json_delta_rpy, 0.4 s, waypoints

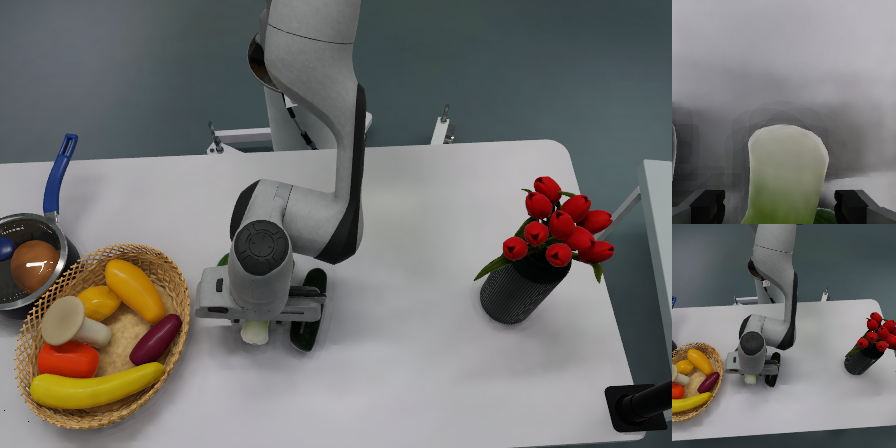R 630 154 32, 4 -12 -99, 31 -94 13, 62. Camera 894 368 967, -45 -13 -88, -30 96 1

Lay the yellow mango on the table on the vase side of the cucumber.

{"arm": {"position": {"x": 0.7, "y": -6.6, "z": 75.8}, "rotation": {"roll": 1.7, "pitch": 3.4, "yaw": 7.5}, "grip": 1.00}}
